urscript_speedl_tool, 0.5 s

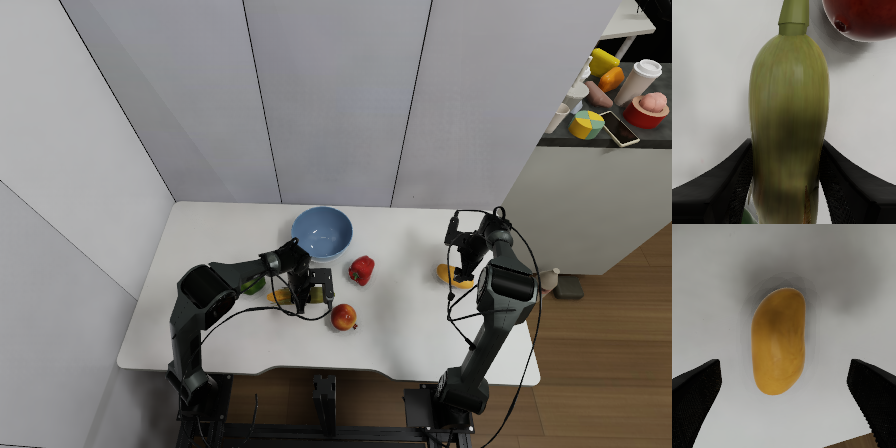R 379 995 536, -9 99 5, 41 -1 91, 96. L -100 1018 448, 1 100 0, 6 0 -100, 46. Camera 1091, 0 82 57, 100 0 0

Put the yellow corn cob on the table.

speedl(in_tool([0.000, 0.000, 0.000, 0.00, 0.00, 0.00]), a=5) # right
rq_move(9) # right
speedl(in_tool([-0.018, -0.002, -0.011, 0.02, 0.02, -0.04]), a=5) # left
rq_move(148) # left
